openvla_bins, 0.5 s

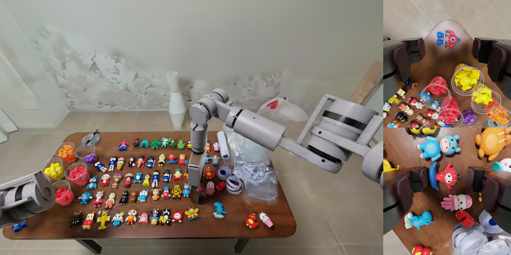R 25 287 846, 1 73 68, 27 -66 70, 86. L -699 290 673, -7 78 62, -70 -48 53, 100. Base. Camera 801, -1 -73 -68

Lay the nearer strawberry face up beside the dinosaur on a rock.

128 129 129 128 128 128 220 128 128 128 128 128 128 250 128 128 128
